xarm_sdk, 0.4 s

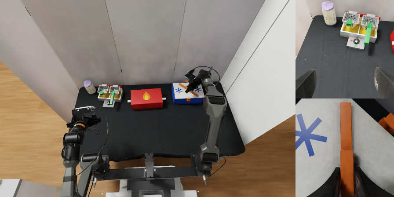R 502 -308 92, 22 21 -95, 69 -72 0, 14. L 202 331 285, 78 10 -61, 13 -99 1, 72. Camera -199 -4 1042, 55 1 -83, -3 -100 -3
right.set_servo_cartesian([502.0, -308.5, 92.4, 179.9, -17.8, 43.6])
right.set_gripper_position(119)
left.set_servo_cartesian([201.5, 331.0, 285.3, 179.1, -52.2, 8.4])
left.set_gripper_position(609)

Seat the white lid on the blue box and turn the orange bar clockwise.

right.set_servo_cartesian([505.2, -300.5, 87.7, 180.2, -17.8, 43.7])
right.set_gripper_position(0)
left.set_servo_cartesian([201.5, 330.9, 285.4, 179.0, -52.2, 8.4])
left.set_gripper_position(622)
